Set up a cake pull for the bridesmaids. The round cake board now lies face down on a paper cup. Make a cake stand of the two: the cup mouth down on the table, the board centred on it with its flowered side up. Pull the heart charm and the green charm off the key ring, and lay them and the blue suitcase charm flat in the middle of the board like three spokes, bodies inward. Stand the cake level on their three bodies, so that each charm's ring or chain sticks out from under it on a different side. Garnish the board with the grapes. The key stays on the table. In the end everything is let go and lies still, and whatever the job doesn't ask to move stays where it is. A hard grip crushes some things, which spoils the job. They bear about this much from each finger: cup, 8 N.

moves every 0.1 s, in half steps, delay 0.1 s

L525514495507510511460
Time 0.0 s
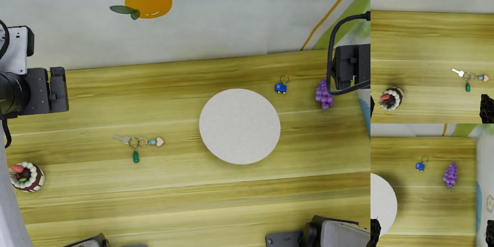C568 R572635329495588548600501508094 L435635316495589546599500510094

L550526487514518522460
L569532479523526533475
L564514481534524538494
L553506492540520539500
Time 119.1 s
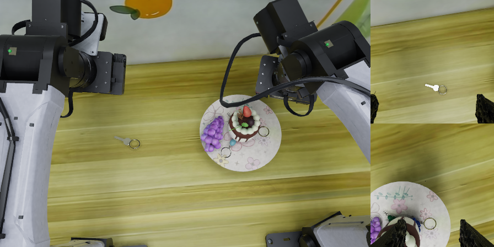C568 R544656329509594532598498479049 L457646330505590544600499491087

R507492511505486509500
R505492513505488509500
R505490513505488507500
R505490513505490507500
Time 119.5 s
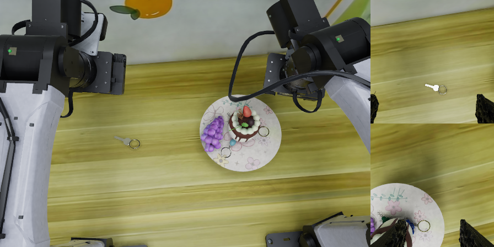C568 R547656331507595531598498482049 L457646330505590544600499491087

R499490512507490507500
R495490510507492507500
R491490509507492507500
R491490509507494507500
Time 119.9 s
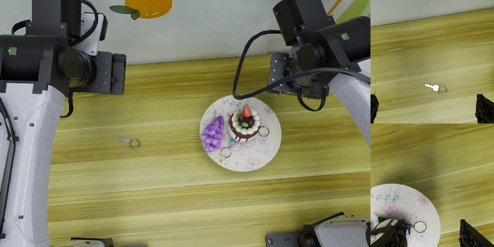C568 R548656331507595531599498483049 L457646330505590544600499491087

R491490509507494507500
R491490509507494507500
R493490507507494507500
R495490506506496505500
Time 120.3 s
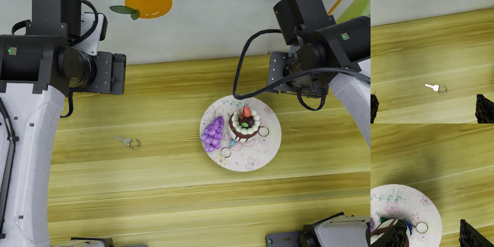C568 R547656332505595531599500485049 L457646330505590544600499491087

R498492502
R500496498
hold
hold
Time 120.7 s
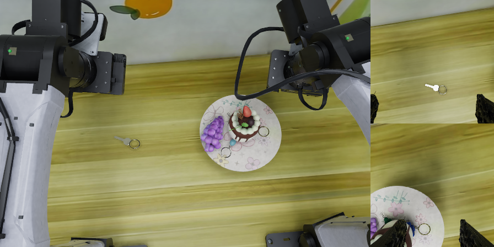C568 R547655332503594534599502487049 L457646330505590544600499491087

hold
R502504498
R500504498
R500504498
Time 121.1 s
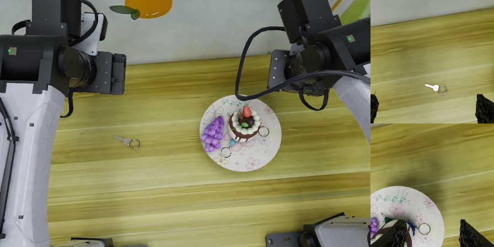C568 R547655332502594534599502487049 L457646330505590544600499491087

R500504498
hold
hold
hold
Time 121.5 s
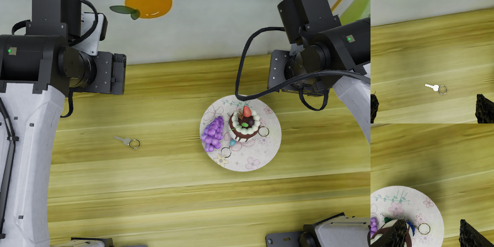C568 R547655332502594534599502487049 L457646330505590544600499491087

hold
hold
hold
hold
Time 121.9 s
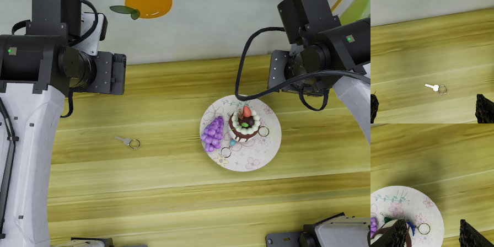C568 R547655332502594534599502487049 L457646330505590544600499491087

done
